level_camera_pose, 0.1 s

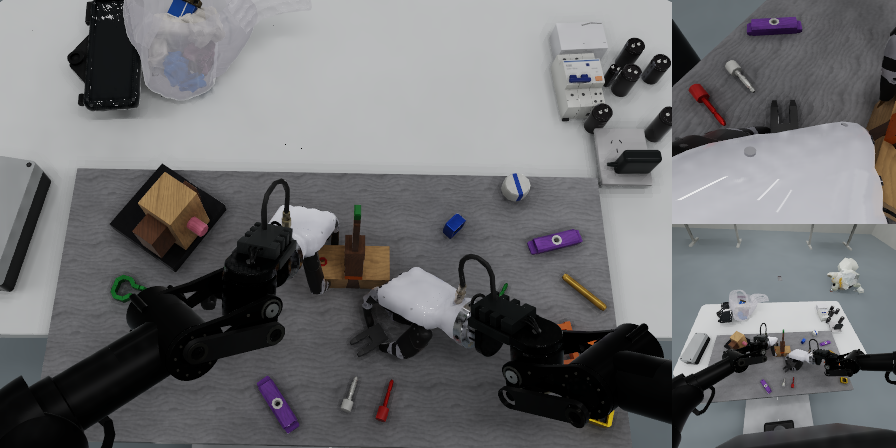R 56 936 196, -67 64 -37, -49 0 87, 26, tips -56 113 185, -63 165 204, -63 120 151, -83 124 141, -103 129 132. L -8 913 293, 46 86 -24, 18 17 97, 52, tips 35 104 188, 38 190 198, 43 127 147, 64 131 139, 85 135 132. Camera 977, 0 93 36, 100 0 0
R514734299433564463451500587026t500500500i500500500m500500500r500500500l500500500 L498728323546586476518517597052t500500500i500500500m500500500r500500500l500500500

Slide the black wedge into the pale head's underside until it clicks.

R514731299434565462451500587000 L498728323546586476518517597005
